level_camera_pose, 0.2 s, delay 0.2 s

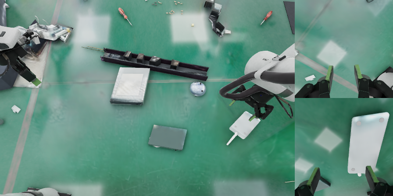R 388 753 295, -22 95 -20, 72 2 -70, 90. L -422 617 374, 21 97 -12, 69 -23 -69, 46. Camera 851, 0 90 43, 100 0 0
R597688324478595480572502430090 L394654343521597488569477431046

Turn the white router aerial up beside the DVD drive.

R605686317479594473567493426090
